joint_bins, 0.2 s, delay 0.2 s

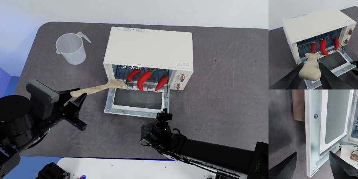R joints 60 91 36 -7 45 -38, 257 -99 44, 76 -5 -64, 64 -5 76, 47. L joints -29 45 68 -48 2 1, 227 169 345, 77 -45 -45, -51 -86 0, 24. Camera 38 7 774, 43 3 -90, 3 -100 -1

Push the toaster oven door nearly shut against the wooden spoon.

129 118 134 115 131 127 88 113 133 125 136 107 118 0
